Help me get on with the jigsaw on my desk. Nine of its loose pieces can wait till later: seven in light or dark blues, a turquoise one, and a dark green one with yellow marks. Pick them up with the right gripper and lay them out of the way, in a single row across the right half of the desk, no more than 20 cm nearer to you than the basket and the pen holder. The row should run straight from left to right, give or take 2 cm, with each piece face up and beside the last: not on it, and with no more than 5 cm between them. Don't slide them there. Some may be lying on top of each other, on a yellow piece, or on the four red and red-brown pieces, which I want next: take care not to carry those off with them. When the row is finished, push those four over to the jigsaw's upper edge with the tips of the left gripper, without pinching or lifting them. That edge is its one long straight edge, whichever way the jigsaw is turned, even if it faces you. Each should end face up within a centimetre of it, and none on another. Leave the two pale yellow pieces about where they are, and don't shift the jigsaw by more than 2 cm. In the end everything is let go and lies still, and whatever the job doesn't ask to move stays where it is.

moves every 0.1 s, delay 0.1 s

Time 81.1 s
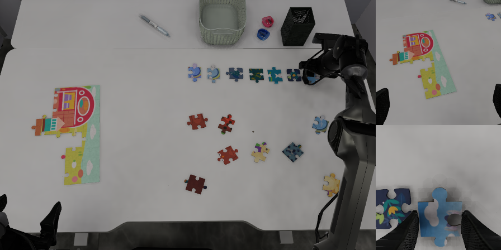C564 R602710396501595533600502493041 L425655281509553584599502489100

R503513507503495498500
R498512504
R495511502501499500500
R495508501500500500514
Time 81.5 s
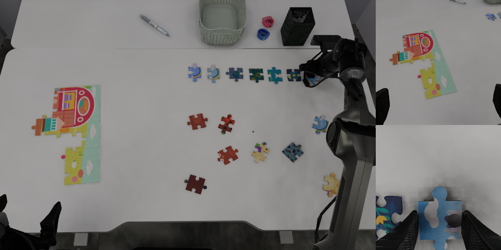C564 R603713399500593536600499500041 L425655281509553584599502489100

R496505500500500500511
R497501500500500500506
R496502499
R496502499
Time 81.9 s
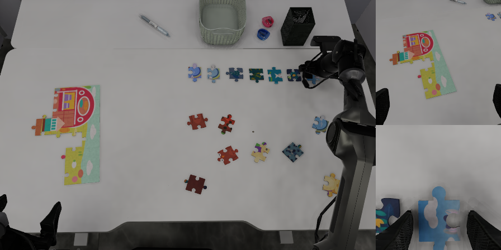C564 R604714399501593537600499500052 L425655281509553584599502489100

R496502499
R496502499
R496502499
R497502499
R497502499
R497501499
R497488497
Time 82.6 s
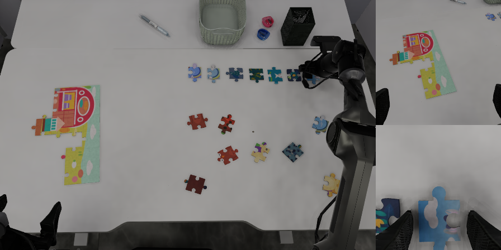C564 R604714399501593537600499500052 L425655281509553584599502489100

R498475495
R492469477497507501507
R488461461496514503507
R482463445495522505505
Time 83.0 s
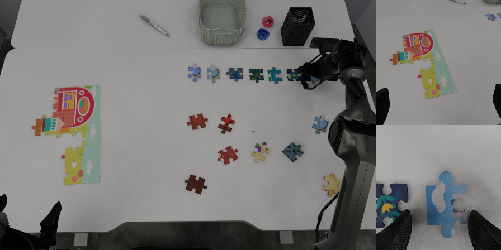C564 R601712393500595530600502496056 L425655281509553584599502489100

R480468437495526505500
R478477430494529505500
R477482427493530505500
R477487427493530504500
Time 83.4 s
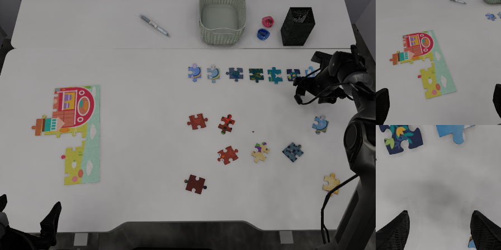C564 R593707372500598520596505472059 L425655281509553584599502489100

R477489427492531503500
R479493432493529502500
R480497437494528501500
R485501452496522500500
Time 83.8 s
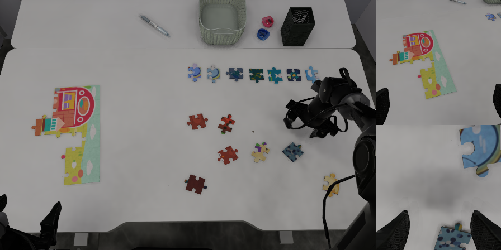C564 R582706343501600505578502438059 L425655281509553584599502489100

R489503465498517499500
R494507482500510499500
R498510492500506499500
R500505501501503500500
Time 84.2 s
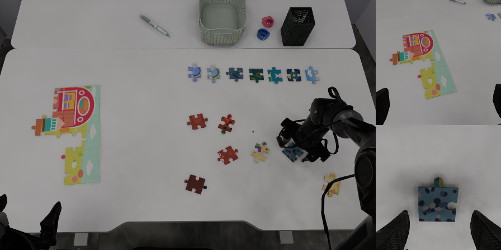C564 R578710329501600498565498424059 L425655281509553584599502489100

R499501504502502501500
R500498505
R500497505
R500497504
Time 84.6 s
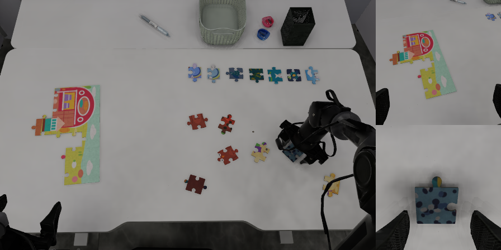C564 R577711329501600498565498424059 L425655281509553584599502489100

R501497504
R501496504
R501496505
R501496504
R501496505
R501496505
R501496505
R501496505
R501496504
R500496504
R500496504
R500496504
R500496504
R500496504
R500497504
R501497504
R501497503
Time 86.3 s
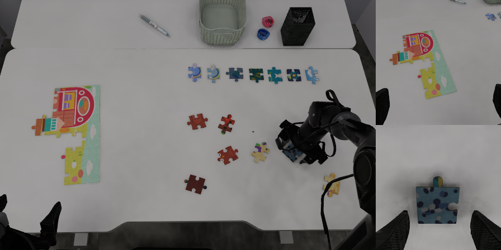C564 R577711329501600498564498423059 L425655281509553584599502489100

R500497503
R500497502
R500498502
R500498502
R500498502
R502500501501500499500
R503503501501499498500
R502503501
R501506500500500499500
R500508498500501500500
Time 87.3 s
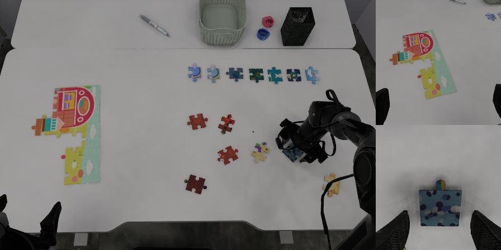C564 R577711330501600500564499423059 L425655281509553584599502489100

R499511497
R500513496
R500514495
R500514495
